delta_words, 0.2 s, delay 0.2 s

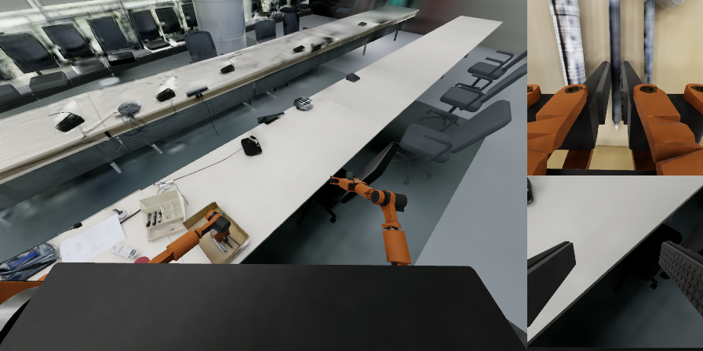R 399 746 564, 0 65 76, 100 3 -2, 73. L -219 1025 327, 1 100 0, 69 -1 73, 9. Base. Camera 1043, 0 79 61, 100 0 0

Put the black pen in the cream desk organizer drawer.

R right 0 L right 1 up 19 near 2 tipaway 0 close 9 B500500500
